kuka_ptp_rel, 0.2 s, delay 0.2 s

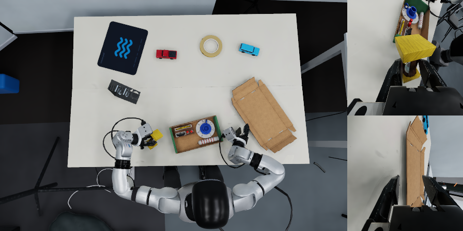R joints -43 -64 61 -29 78 58 -80, 280 -232 50, 76 -40 -52, 29 -50 82, 48. L joints -36 79 -21 7 -37 37 -84, 239 203 107, -3 -72 -70, -84 -36 40, 32. Camera 224 109 1222, 11 0 -99, -4 -100 0

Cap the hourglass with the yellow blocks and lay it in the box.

R: GRIP(47.8)
L: PTP_REL {A1 -12.23, A2 -3.53, A3 -12.41, A4 -3.22, A5 2.86, A6 6.49, A7 -0.51}
L: GRIP(0.0)
